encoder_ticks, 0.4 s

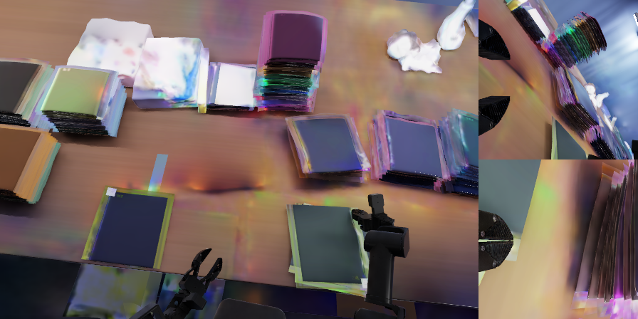R joints -26 -35 1 -77 2 57 44, 571 -457 42, 56 16 -81, 28 -96 0, 0. L joints 49 50 -14 -141 -9 4 20, 303 125 162, 88 -43 -19, -46 -75 -47, 46. Camera 78 34 1343, 47 3 -88, 10 -100 2
1751,1654,2062,1168,2068,2696,2553,0,2602,2615,1883,449,1940,2097,2273,46

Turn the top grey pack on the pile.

1720,1677,2109,1175,2078,2691,2557,0,2602,2615,1883,449,1940,2097,2273,45
